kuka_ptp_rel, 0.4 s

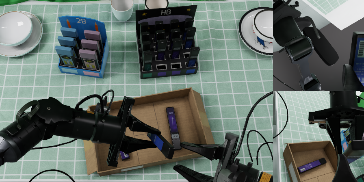R joints 55 32 -31 18 24 -52, 114 -85 277, 43 84 -34, 84 -24 49, 39. L joints -34 78 -46 -80 53 -41, 168 -25 221, -6 -92 -38, 83 -26 49, 22. Camera 4 -2 851, 39 2 -92, 1 -100 -1

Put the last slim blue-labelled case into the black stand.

R: PTP_REL {A1 6.22, A2 4.04, A3 0.07, A4 -19.98, A5 -4.64, A6 20.77}
R: GRIP(39.0)
L: GRIP(0.0)
